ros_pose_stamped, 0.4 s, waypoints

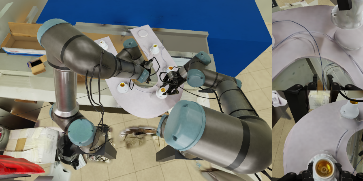R 299 -130 103, -15 48 -87, 96 29 0, 44. L 413 -41 23, -26 -43 -87, -86 51 1, 21. Camera -144 39 942, 46 0 -89, 5 -100 2
right_pose: {position: {x: 0.2993, y: -0.1296, z: 0.1026}, orientation: {x: -0.574, y: -0.777, z: -0.154, w: 0.209}}
right_gripper: {position: 0.0437}
left_pose: {position: {x: 0.4126, y: -0.0414, z: 0.0231}, orientation: {x: 0.477, y: -0.840, z: 0.125, w: 0.227}}
left_gripper: {position: 0.0210}

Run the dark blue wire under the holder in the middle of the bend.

right_pose: {position: {x: 0.2993, y: -0.1295, z: 0.1031}, orientation: {x: -0.577, y: -0.774, z: -0.154, w: 0.210}}
right_gripper: {position: 0.0028}
left_pose: {position: {x: 0.4128, y: -0.0417, z: 0.0210}, orientation: {x: 0.476, y: -0.840, z: 0.128, w: 0.227}}
left_gripper: {position: 0.0002}
